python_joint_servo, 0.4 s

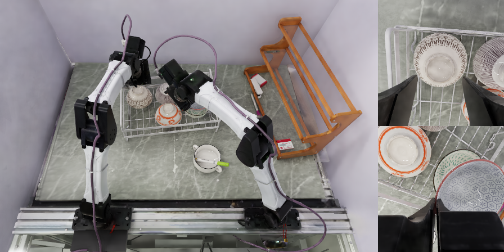R joints 45 128 129 -63 17 -1, 396 16 180, 53 10 -84, 58 -76 28, 4. L joints -12 128 121 -53 -13 -19, 515 217 145, 52 10 -85, 19 -98 0, 67. Camera -181 36 967, 52 -4 -85, -1 -100 4
right.servo_j([0.783, 2.233, 2.244, -1.091, 0.304, -0.024])
right.gripper.move(0.004)
left.servo_j([-0.211, 2.232, 2.104, -0.926, -0.229, -0.337])
left.gripper.move(0.067)

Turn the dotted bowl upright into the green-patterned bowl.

right.servo_j([0.755, 2.280, 2.216, -1.015, 0.282, -0.035])
right.gripper.move(0.000)
left.servo_j([-0.199, 2.263, 2.039, -0.821, -0.219, -0.335])
left.gripper.move(0.066)
